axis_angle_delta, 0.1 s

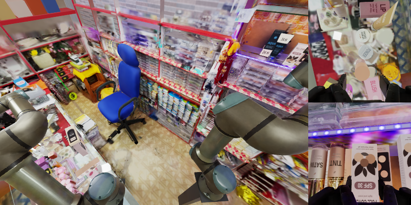R 444 -843 636, 52 -79 -32, 83 56 -2, 46. L 378 1000 148, 0 0 -100, -56 83 0, 62. Camera -128 65 925, 68 -4 -73, -5 -100 1

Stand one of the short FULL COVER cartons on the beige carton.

right position: -2.2 3.3 2.7; rotation: -0.72 -0.69 -0.09 0.2; gripper: 4.6
left position: 0.0 0.0 0.0; rotation: 0.99 -0.14 0.08 0.1; gripper: 6.2
